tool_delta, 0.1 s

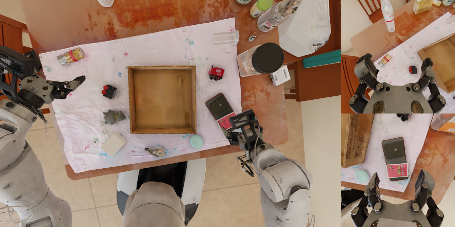R 237 622 -114, -21 87 45, 92 1 40, 99. L -301 492 72, 33 58 75, 90 3 -43, 120. Camera 706, 0 99 -13, 100 0 0

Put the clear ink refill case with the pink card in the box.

R496496504501497497499
